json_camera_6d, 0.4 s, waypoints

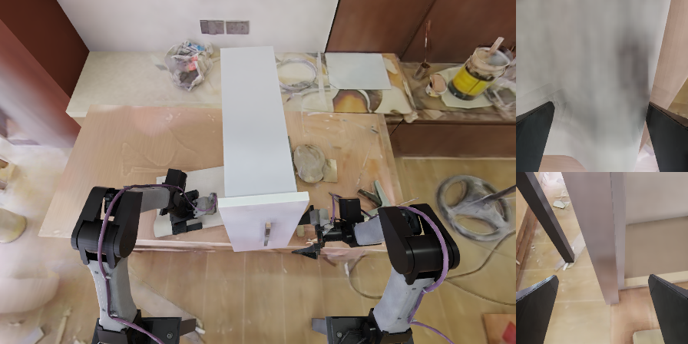R 115 208 856, -99 8 14, 1 -85 53, 87. L -265 171 980, 22 40 89, 19 88 -44, 87. Camera 977, 1 -45 -89
{"right": {"position": [0.115, 0.208, 0.856], "rotation": [-0.165, -0.524, -0.835, 0.006, -0.848, 0.531], "gripper": 0.087}, "left": {"position": [-0.265, 0.171, 0.980], "rotation": [0.957, -0.263, -0.119, 0.187, 0.880, -0.437], "gripper": 0.087}}

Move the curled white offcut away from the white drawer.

{"right": {"position": [0.097, 0.216, 0.852], "rotation": [-0.156, -0.492, -0.857, -0.036, -0.864, 0.502], "gripper": 0.087}, "left": {"position": [-0.264, 0.182, 0.979], "rotation": [0.957, -0.272, -0.103, 0.197, 0.867, -0.458], "gripper": 0.087}}
